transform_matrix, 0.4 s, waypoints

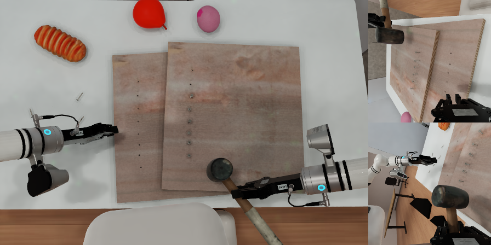R 158 -154 120, -13 88 -45, 30 -39 -87, 24. L 306 134 73, 24 -69 -68, -17 66 -73, 15. Camera 144 -11 881, 22 -3 -98, -2 -100 3
right matrix: 0.943 0.303 -0.135 0.158 0.252 -0.392 0.885 -0.154 0.216 -0.868 -0.446 0.120; gripper: 0.024
left matrix: -0.954 -0.174 0.243 0.306 -0.296 0.661 -0.690 0.134 -0.041 -0.730 -0.682 0.073; gripper: 0.015

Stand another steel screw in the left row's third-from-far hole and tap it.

right matrix: 0.939 0.315 -0.136 0.188 0.258 -0.386 0.886 -0.104 0.227 -0.867 -0.443 0.114; gripper: 0.000
left matrix: -0.839 0.440 0.321 0.339 0.281 0.854 -0.438 0.210 -0.467 -0.277 -0.840 0.055; gripper: 0.010
